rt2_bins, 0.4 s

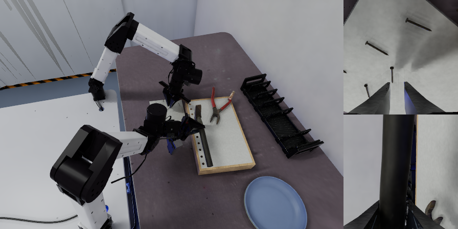R 393 -62 134, 98 -9 -20, -19 9 -98, 21. L 323 142 30, -29 -19 -94, 54 -84 0, 12. Camera 209 -374 719, 13 55 -82, 97 -23 0

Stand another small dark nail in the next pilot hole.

0 128 128 128 128 128 128 255 128 128 128 128 128 128 220
